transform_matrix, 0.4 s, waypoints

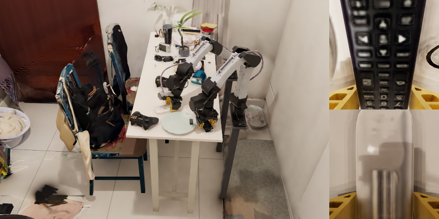R 391 188 22, 36 18 -91, 45 -89 0, 54. L 186 340 29, -1 0 -100, -94 -35 1, 47. Camera 316 1607 1203, 6 -76 -65, -100 -7 -1
right matrix: 0.816 0.452 0.361 0.391 0.414 -0.892 0.181 0.188 0.404 0.001 -0.915 0.022; gripper: 0.054
left matrix: 0.353 -0.936 -0.008 0.186 -0.936 -0.353 0.000 0.340 -0.003 0.008 -1.000 0.029; gripper: 0.047

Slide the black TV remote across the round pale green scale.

right matrix: 0.817 0.419 0.396 0.394 0.339 -0.905 0.258 0.183 0.467 -0.076 -0.881 0.064; gripper: 0.030
left matrix: 0.359 -0.933 -0.009 0.188 -0.933 -0.359 -0.005 0.340 0.002 0.010 -1.000 0.064; gripper: 0.024
